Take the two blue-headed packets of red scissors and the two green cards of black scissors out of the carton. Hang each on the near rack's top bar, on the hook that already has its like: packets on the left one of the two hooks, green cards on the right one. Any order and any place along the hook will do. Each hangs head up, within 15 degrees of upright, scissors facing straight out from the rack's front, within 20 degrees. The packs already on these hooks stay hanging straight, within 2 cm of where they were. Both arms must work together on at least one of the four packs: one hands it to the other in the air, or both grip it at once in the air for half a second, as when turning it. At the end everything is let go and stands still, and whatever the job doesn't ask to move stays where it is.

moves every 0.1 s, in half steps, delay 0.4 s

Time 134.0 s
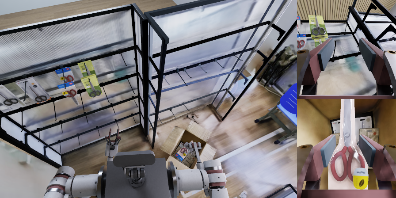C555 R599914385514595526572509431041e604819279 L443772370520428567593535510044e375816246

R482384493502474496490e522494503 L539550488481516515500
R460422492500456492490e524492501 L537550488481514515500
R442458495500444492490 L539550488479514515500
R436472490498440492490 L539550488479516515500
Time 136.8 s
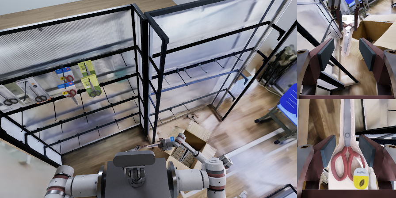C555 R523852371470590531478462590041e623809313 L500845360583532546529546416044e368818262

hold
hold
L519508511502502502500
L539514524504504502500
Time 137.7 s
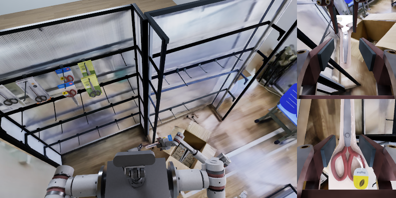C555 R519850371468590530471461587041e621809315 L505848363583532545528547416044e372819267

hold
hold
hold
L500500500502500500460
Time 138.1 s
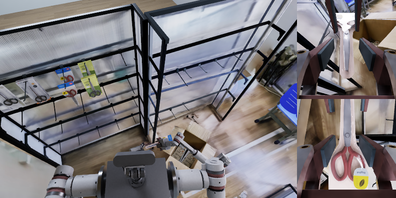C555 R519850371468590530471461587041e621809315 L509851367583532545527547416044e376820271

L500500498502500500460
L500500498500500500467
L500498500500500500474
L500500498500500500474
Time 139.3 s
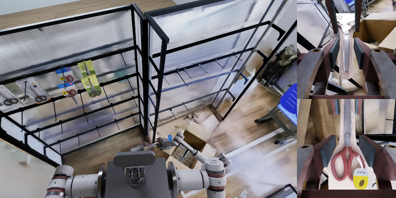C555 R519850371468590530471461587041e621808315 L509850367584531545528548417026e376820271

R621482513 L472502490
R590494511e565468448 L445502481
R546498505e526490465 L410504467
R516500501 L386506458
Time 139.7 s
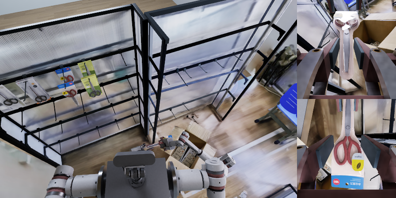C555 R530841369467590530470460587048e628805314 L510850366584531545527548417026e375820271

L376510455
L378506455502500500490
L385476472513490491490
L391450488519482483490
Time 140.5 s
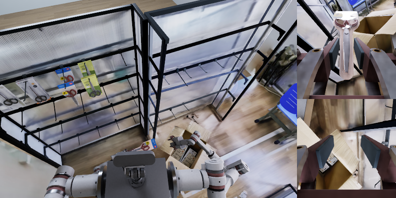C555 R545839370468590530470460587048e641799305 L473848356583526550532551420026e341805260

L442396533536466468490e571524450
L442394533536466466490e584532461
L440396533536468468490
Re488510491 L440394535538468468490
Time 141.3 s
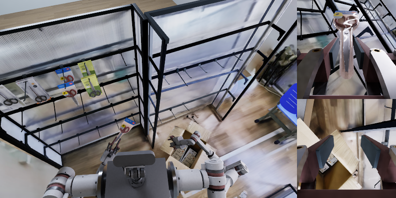C555 R545839370468590530471460587048e640800304 L443801367545453576585550480026e359808239

L438390533536468468490
L436390530534470470490
L428396526525478477490
Re488510491 L421400522519484483490
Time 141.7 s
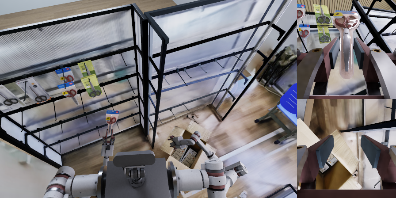C555 R545839370468590530471460587048e639801303 L431781373516428568595531510026e379816243

Re488510491 L413406513510492493490e509502521
L411408511504496498490e490500505
L413420507
L422428506
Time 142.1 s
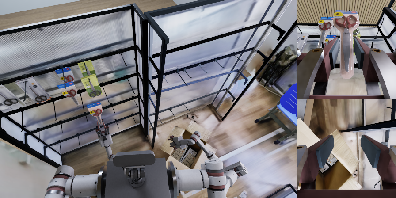C555 R545839370468590530471460587048e639801303 L418758380487414550594506534026e396821258

L442446503
L460462500e502500504
L482482501e510500501
Re490508493 L494494498
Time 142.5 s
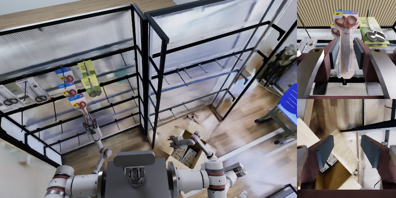C555 R545839370468590531471460587048e637802302 L397737382481413545592500539026e394821261

Re492506496
hold
hold
hold
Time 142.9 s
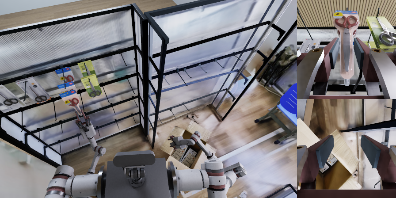C555 R545839370468590531471460587048e637803302 L390731383482412545592501539026e393821262

hold
L508484500504502498490
L516468501508504496490
L512456503506504496490
L504452504
L498462500
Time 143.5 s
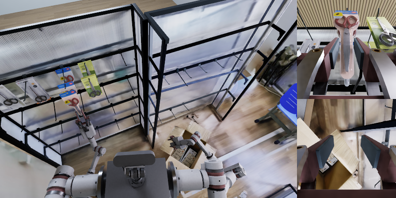C555 R545839370468590530471460587048e636803301 L390731383482412545592501539026e393821262

L498474500e519500511
L500488502e518500507
L498496500
hold
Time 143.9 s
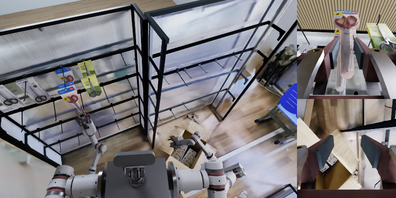C555 R545839370468590530471460587048e636803301 L392722383481411542593497536026e395821266

hold
L498502504
L497504510502498500490
L495508512
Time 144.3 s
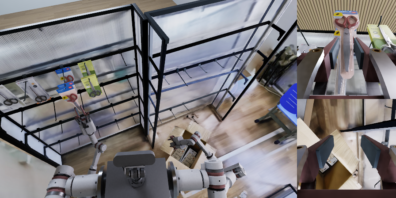C555 R545839370468590530471460587048e636803301 L392720383481411542593497537026e398822268

L495512514
L495514514
L495512514
L495508510
L498506508
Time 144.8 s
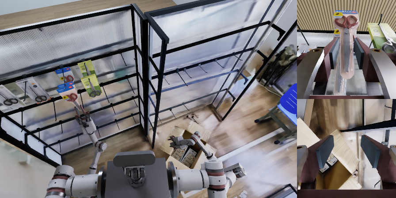C555 R545839370468590530471460587048e636803301 L391721385481411541593497537026e398822270

L498504504
hold
hold
hold
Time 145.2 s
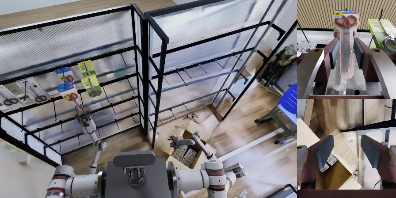C555 R545839370468590530471460587048e636803301 L391723388481411541593497537026e397822271

L494502500490502501490
L488506497480502501490
L490504493486500499490
L496502496
Le488500501
Le478502503
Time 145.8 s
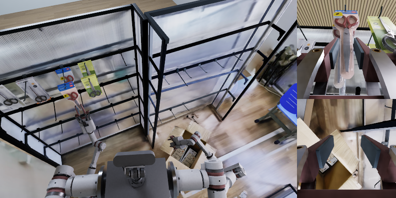C555 R545839370468590530471460587048e636803301 L390723389482412544593498536026e396822270

Le478502503
L500500500500500500521
L500500500500500500521
L500500500500500500518
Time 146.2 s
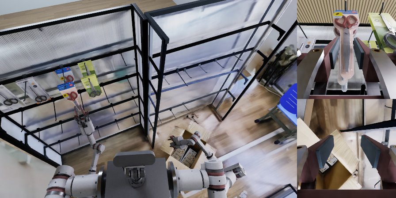C555 R545839370468590530471460587048e636803301 L389724388481415549593500536026e400821265

hold
hold
hold
hold
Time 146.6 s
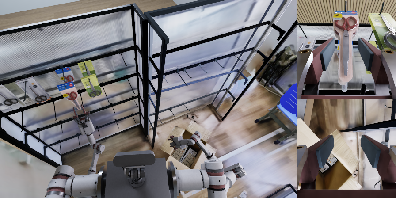C555 R545839370468590530471460587048e636803301 L389724388481415549593500536041e400821265

L505516488
L509530478
L532552468
L552566459
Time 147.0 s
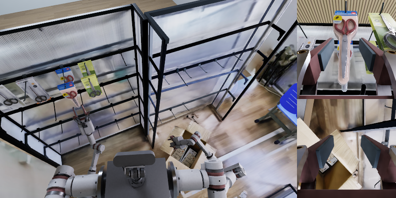C555 R545839370468590530471460587048e636803301 L389724388481415549593501536044e400821264

L586568469
L612562476
L611554480
L599550484
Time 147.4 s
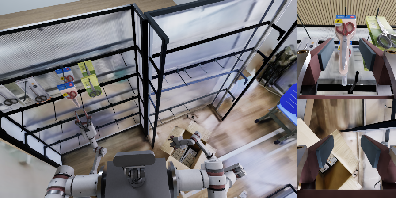C555 R545839370468590530471460587048e636803301 L393731382481414548593500537044e401820258

L573536488
L550526493e496502508
L524512495e483506509
L510502501
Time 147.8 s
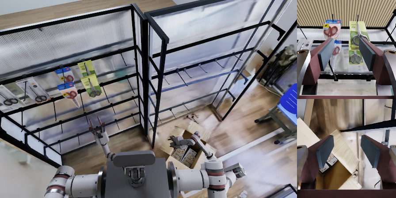C555 R545839370468590530471460587048e636803301 L414744376481415548593501537044e407819252

L500500500
hold
hold
hold
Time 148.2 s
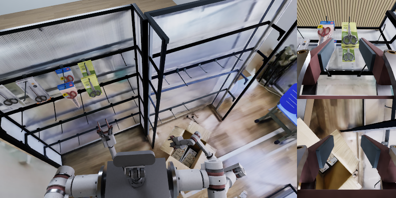C555 R545839370468590530471460587048e636803301 L424748375482415549593501536044e409819252

hold
hold
hold
hold
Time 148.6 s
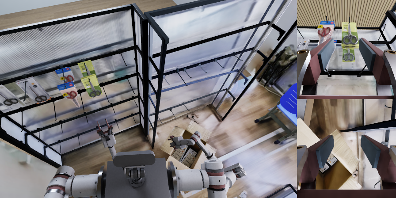C555 R545839370468590530471460587048e636803301 L424748375482415549593501536044e409819252

hold
hold
hold
hold
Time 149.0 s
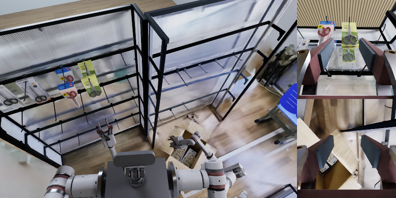C555 R545839370468590530471460587048e636803301 L424748375482415549593501536044e409819252

hold
hold
hold
hold
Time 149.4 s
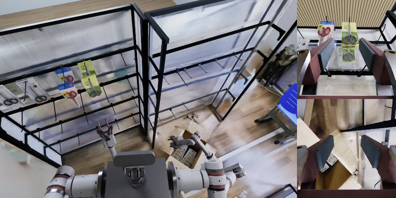C555 R545839370468590530471460587048e636803301 L424748375482415549593501536044e409819252

done
